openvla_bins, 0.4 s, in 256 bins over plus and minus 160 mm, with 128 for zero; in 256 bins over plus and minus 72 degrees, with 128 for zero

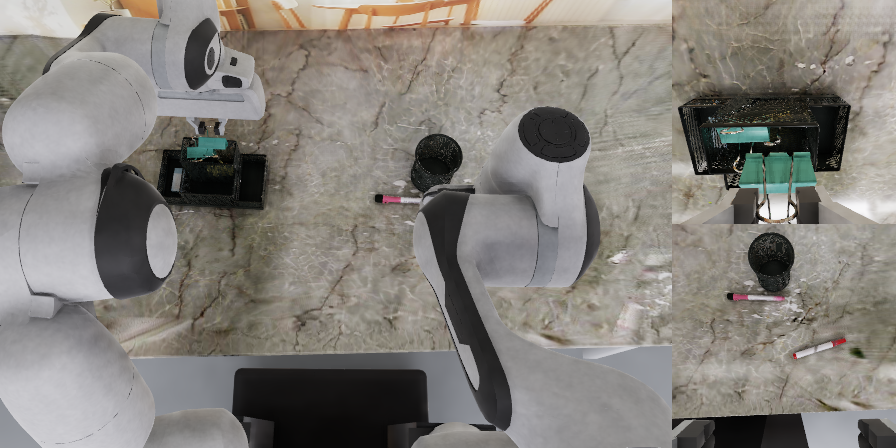R 213 1 862, 0 32 95, 100 1 0, 78. L -223 -169 1074, -2 65 76, 100 5 -2, 19. Camera 1126, 0 -32 -95

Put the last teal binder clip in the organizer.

128 128 128 128 128 128 255 131 131 142 128 128 128 0
